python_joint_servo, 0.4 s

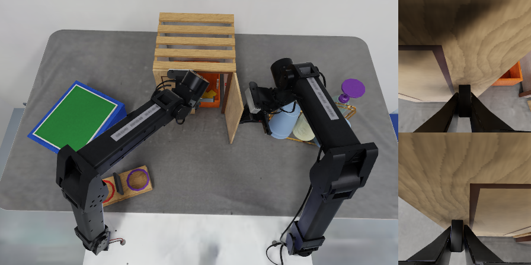R joints 10 112 102 -78 -41 -88, 356 -127 155, -12 64 -76, 99 16 -3, 10. L joints -38 111 97 -40 -23 -31, 435 45 158, 65 -2 -76, -1 -100 2, 10. Camera 1 1 855, 40 0 -92, 2 -100 1
right.servo_j([0.178, 1.956, 1.778, -1.358, -0.720, -1.544])
right.gripper.move(0.010)
left.servo_j([-0.658, 1.938, 1.693, -0.699, -0.404, -0.537])
left.gripper.move(0.010)

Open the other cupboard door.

right.servo_j([0.154, 2.041, 1.905, -1.491, -0.701, -1.722])
right.gripper.move(0.004)
left.servo_j([-0.656, 1.943, 1.693, -0.698, -0.410, -0.531])
left.gripper.move(0.000)
